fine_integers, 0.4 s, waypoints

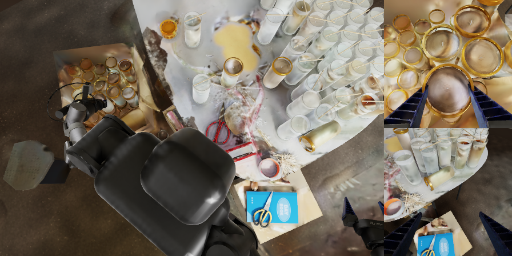R 352 -511 222, 71 40 -58, 51 -86 4, 103. L 96 637 -227, 53 35 -77, 55 -84 0, 67. Camera 60 -39 1023, 17 14 -98, 62 -79 0
35217,-51105,22233,-25167,-7208,-13228,10340,9633,63682,-22731,-26734,-7931,-9603,6696

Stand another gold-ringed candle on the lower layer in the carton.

35217,-51105,22232,-25167,-7208,-13228,10340,9993,63419,-24431,-26803,-7945,-9548,2629
